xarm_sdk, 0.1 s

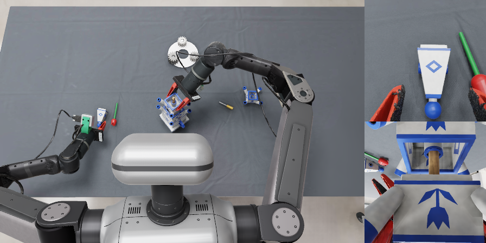R 409 -12 202, -39 56 -74, -81 -58 -1, 52. L 387 301 46, 78 -19 -60, -23 -97 1, 54. Camera 30 -19 1142, 31 -2 -95, -3 -100 1
right.set_servo_cartesian([408.6, -12.0, 202.5, -179.2, 42.6, -53.9])
right.set_gripper_position(450)
left.set_servo_cartesian([387.2, 301.1, 46.4, 178.7, -53.4, -12.2])
left.set_gripper_position(471)

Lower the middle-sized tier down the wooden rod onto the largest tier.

right.set_servo_cartesian([407.3, -8.2, 194.8, -179.5, 42.7, -53.9])
right.set_gripper_position(96)
left.set_servo_cartesian([387.2, 301.1, 46.5, 178.9, -53.5, -12.4])
left.set_gripper_position(461)
